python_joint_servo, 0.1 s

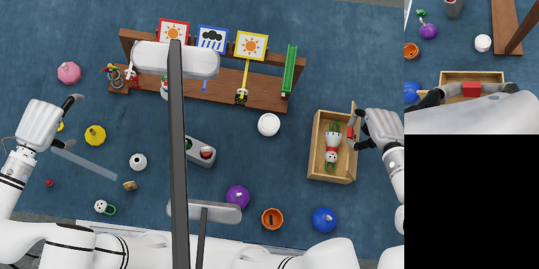R joints 25 -45 7 -112 -67 45 2, 354 -323 178, 3 59 -81, 100 -5 0, 26, tips -1 94 125, -16 117 151, -14 79 81, -30 80 71, -46 83 61. L joints -6 -56 2 -103 101 86 7, 297 327 239, 34 -59 -74, 87 -11 48, 95, tips 5 65 144, 15 153 149, 18 80 81, 34 81 71, 54 79 71. Camera -4 -1 1354, 26 3 -97, 11 -99 0
right.servo_j([0.435, -0.779, 0.119, -1.948, -1.171, 0.779, 0.036])
right.gripper.move(0.026)
right.move_thumb(-0.001, 0.094, 0.125)
right.move_index(-0.016, 0.117, 0.151)
right.move_middle(-0.014, 0.079, 0.081)
right.move_ring(-0.030, 0.080, 0.071)
right.move_little(-0.046, 0.083, 0.061)
left.servo_j([-0.107, -0.978, 0.030, -1.792, 1.756, 1.510, 0.117])
left.gripper.move(0.095)
left.move_thumb(0.005, 0.065, 0.144)
left.move_index(0.015, 0.153, 0.149)
left.move_middle(0.018, 0.080, 0.081)
left.move_ring(0.034, 0.081, 0.071)
left.move_little(0.054, 0.079, 0.071)

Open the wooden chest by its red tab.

right.servo_j([0.354, -0.808, 0.129, -1.709, -1.565, 0.797, 0.514])
right.gripper.move(0.000)
right.move_index(-0.016, 0.116, 0.150)
